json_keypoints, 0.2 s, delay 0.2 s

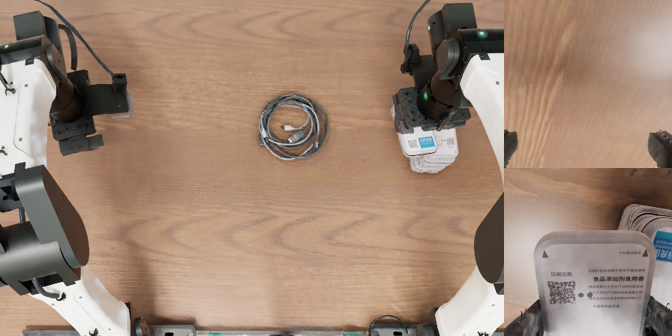R 367 -234 129, 3 4 -100, 14 -99 -3, 60. L 379 348 119, 10 3 -99, -96 -25 -11, 79. Camera 26 38 890, 33 2 -95, 0 -100 -2
{"right": {"points": [362.6, -238.8, 248.9, 361.0, -194.9, 130.4, 372.4, -273.7, 127.8]}, "left": {"points": [366.2, 344.1, 238.5, 331.1, 335.2, 113.9, 426.2, 360.1, 124.6]}}

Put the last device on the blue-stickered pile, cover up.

{"right": {"points": [361.9, -292.7, 246.7, 372.4, -255.9, 127.3, 370.6, -328.6, 126.9]}, "left": {"points": [365.8, 344.1, 238.5, 330.3, 334.9, 113.7, 426.8, 360.3, 124.7]}}
